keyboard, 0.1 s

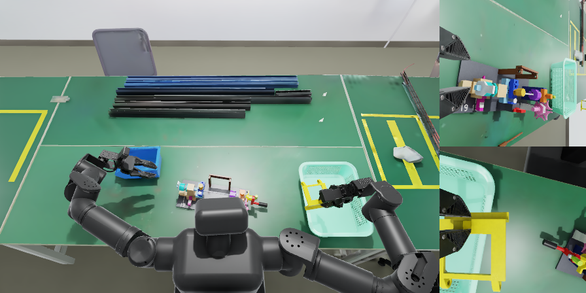R 453 1124 432, -21 97 13, -19 -17 97, 18. L -335 1179 606, 84 54 0, 0 -1 -100, 39. Camera 1384, 0 84 54, 100 1 0

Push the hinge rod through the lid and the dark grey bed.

R> a22 r2 w3 i1 e2 j3 x18 L> d2 f1 w1 l1
